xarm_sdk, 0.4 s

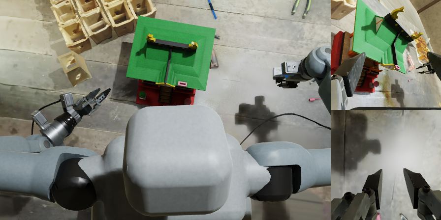R 345 -443 179, 5 14 -99, 100 -2 5, 29. L 288 218 372, 69 -66 -30, -21 -57 80, 79. Camera 13 18 1544, 17 -1 -99, -3 -100 0
right.set_servo_cartesian([344.7, -443.4, 179.2, 177.3, -7.9, 89.3])
right.set_gripper_position(247)
left.set_servo_cartesian([288.4, 217.7, 372.4, 110.4, -32.0, 35.1])
left.set_gripper_position(661)

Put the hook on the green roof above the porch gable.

right.set_servo_cartesian([318.0, -533.5, 124.8, 178.2, 11.2, 92.2])
left.set_servo_cartesian([270.0, 235.8, 375.4, 107.6, -27.0, 34.6])
left.set_gripper_position(668)
